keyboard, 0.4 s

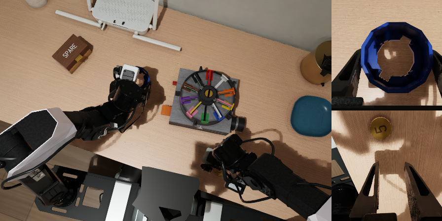R 196 860 20, 1 100 6, 42 -6 91, 29. L -89 844 285, 20 61 76, 96 1 -26, 79. Camera 929, 0 98 22, 100 0 0

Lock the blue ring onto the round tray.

R> d7 r8 w6 i4 e2 j7 x1 L> d39 r27 s12 i1 l1 x41
